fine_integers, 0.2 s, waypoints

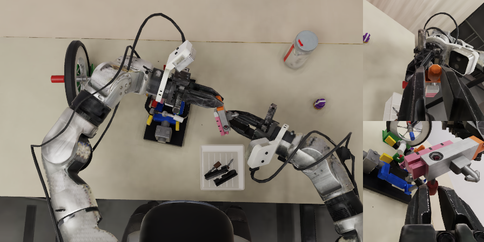R 282 -81 166, 46 87 -19, 64 -18 75, 10. L 295 -48 226, -22 -96 -15, -75 7 66, 12. Camera 72 8 938, 25 1 -97, 5 -100 0
28155,-8108,16635,-13085,-19208,-19007,1020,29504,-4751,22637,15042,-8867,4549,1180

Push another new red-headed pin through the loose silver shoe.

27669,-8008,17152,-13108,-19154,-19031,0,29504,-4751,22637,15050,-8878,4569,0
